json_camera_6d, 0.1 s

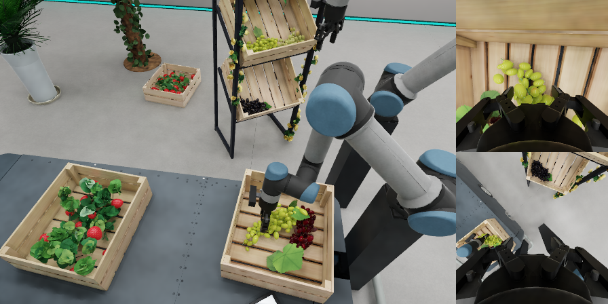R 387 -426 1107, 0 67 74, 75 -49 45, 85. L 145 293 1167, -11 79 60, 11 -59 80, 85. Camera 1123, 0 -67 -74
{"right": {"position": [0.387, -0.426, 1.107], "rotation": [-0.659, -0.556, 0.506, 0.752, -0.487, 0.445], "gripper": 0.085}, "left": {"position": [0.145, 0.293, 1.167], "rotation": [-0.988, -0.150, 0.024, 0.109, -0.591, 0.799], "gripper": 0.085}}

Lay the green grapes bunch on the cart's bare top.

{"right": {"position": [0.387, -0.426, 1.107], "rotation": [-0.659, -0.556, 0.506, 0.752, -0.487, 0.445], "gripper": 0.085}, "left": {"position": [0.145, 0.301, 1.171], "rotation": [-0.989, -0.148, 0.025, 0.109, -0.591, 0.799], "gripper": 0.085}}
